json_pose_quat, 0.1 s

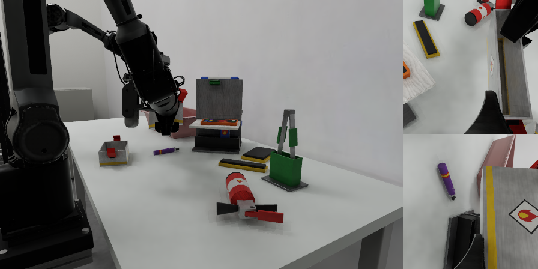R 300 -102 147, 50 79 -34, 18 30 94, 73. L 303 -3 176, -6 -83 -56, -97 -7 22, 53. Camera -6 -723 243, 53 82 -22, 84 -55 0
{"right": {"position": [0.300, -0.102, 0.147], "rotation": [0.161, 0.225, 0.789, 0.549], "gripper": 0.073}, "left": {"position": [0.303, -0.003, 0.176], "rotation": [0.384, 0.680, -0.563, 0.271], "gripper": 0.053}}

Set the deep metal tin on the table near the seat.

{"right": {"gripper": 0.032}, "left": {"position": [0.305, -0.021, 0.162], "rotation": [0.376, 0.683, -0.564, 0.273], "gripper": 0.052}}
